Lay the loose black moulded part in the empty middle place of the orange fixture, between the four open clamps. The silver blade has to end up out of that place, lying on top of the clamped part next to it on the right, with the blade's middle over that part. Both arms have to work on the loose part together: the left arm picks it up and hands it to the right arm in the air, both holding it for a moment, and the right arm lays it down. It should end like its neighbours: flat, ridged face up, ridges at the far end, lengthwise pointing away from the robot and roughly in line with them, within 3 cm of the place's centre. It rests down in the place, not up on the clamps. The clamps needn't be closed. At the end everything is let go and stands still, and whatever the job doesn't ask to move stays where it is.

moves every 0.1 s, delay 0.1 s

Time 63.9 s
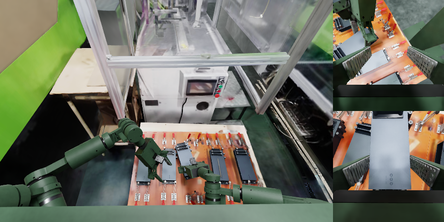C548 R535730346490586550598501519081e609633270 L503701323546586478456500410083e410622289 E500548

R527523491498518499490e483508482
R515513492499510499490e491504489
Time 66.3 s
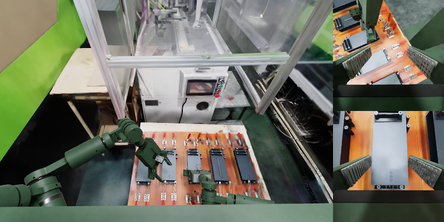C548 R545738341502587549600500496083e604636262 L503701323546586478456500410083e410622289 E500548

R500491495
R500491495
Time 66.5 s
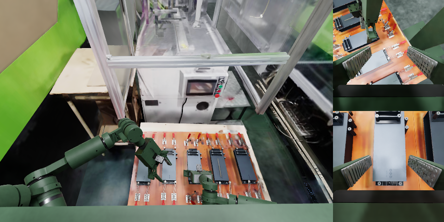C548 R545736340502587549600500496083e605636262 L503701323546586478456500410083e410622289 E500548

R500489494
R499488493
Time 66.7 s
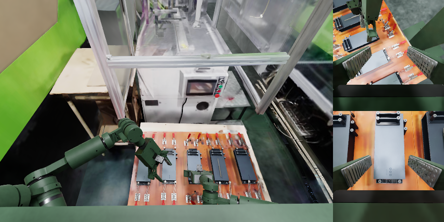C548 R545734339502587549600500496083e606636261 L503701323546586478456500410083e410622289 E500548

R499488493
R500492495
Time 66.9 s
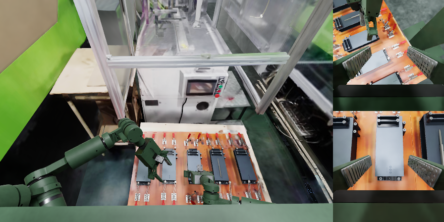C548 R544732338502587549600500496083e607636260 L503701323546586478456500410083e410622289 E500548

R500498498
hold
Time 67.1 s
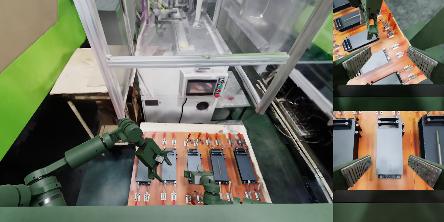C548 R544731337502587549600500496083e608637260 L503701323546586478456500410083e410622289 E500548

hold
hold
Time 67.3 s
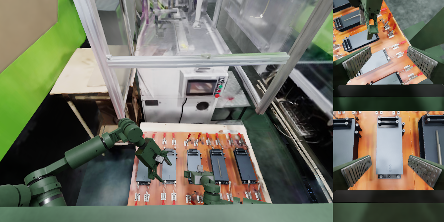C548 R544731337502587549600500496083e608637260 L503701323546586478456500410083e410622289 E500548

hold
hold
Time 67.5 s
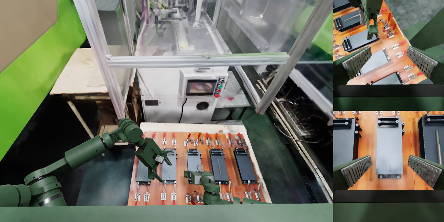C548 R544731337502587549600500496083e608637260 L503701323546586478456500410083e410622289 E500548

hold
hold
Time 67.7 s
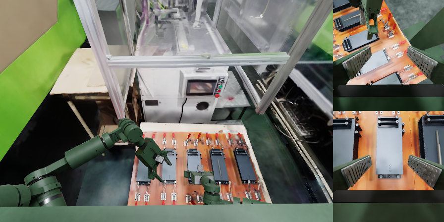C548 R544731337502587549600500496083e608637260 L503701323546586478456500410083e410622289 E500548

hold
hold
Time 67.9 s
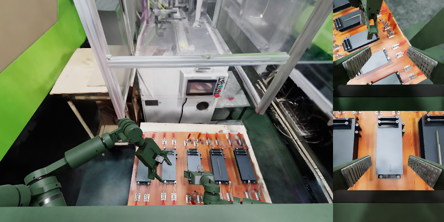C548 R544731337502587549600500496083e608637260 L503701323546586478456500410083e410622289 E500548

hold
hold
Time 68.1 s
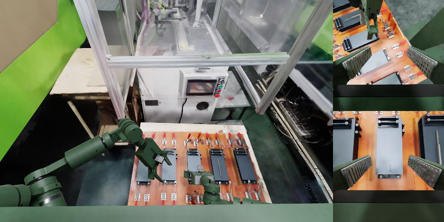C548 R544731337502587549600500496083e608637260 L503701323546586478456500410083e410622289 E500548

hold
hold
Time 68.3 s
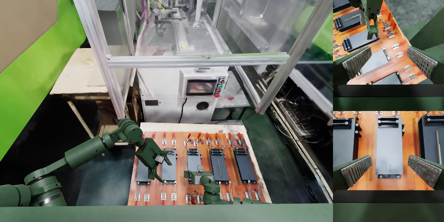C548 R544731337502587549600500496083e608637260 L503701323546586478456500410083e410622289 E500548

done
